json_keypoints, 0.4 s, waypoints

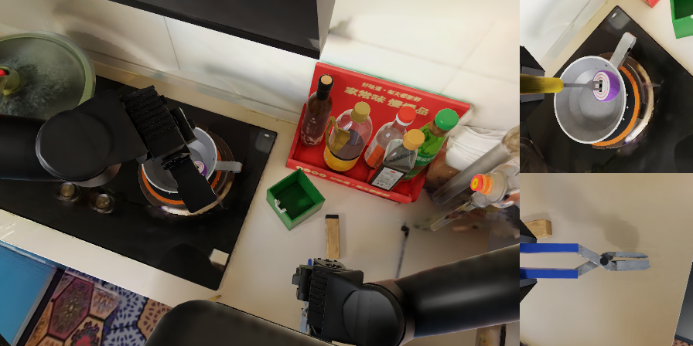R 277 -47 109, 28 7 -96, -20 98 1, 31. L 400 278 262, 34 21 -92, -74 67 -12, 17. Camera 148 22 886, 36 13 -93, 34 -94 0
{"right": {"points": [243.4, -55.5, 224.5, 281.8, -72.1, 109.2, 271.4, -22.3, 109.7]}, "left": {"points": [359.4, 252.0, 371.7, 386.2, 289.9, 259.6, 413.4, 265.4, 263.9]}}

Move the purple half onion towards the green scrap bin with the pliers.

{"right": {"points": [295.5, -86.4, 198.1, 282.5, -94.4, 78.7, 281.3, -74.5, 79.1]}, "left": {"points": [382.6, 253.2, 378.6, 390.1, 247.7, 258.5, 408.6, 239.4, 261.8]}}
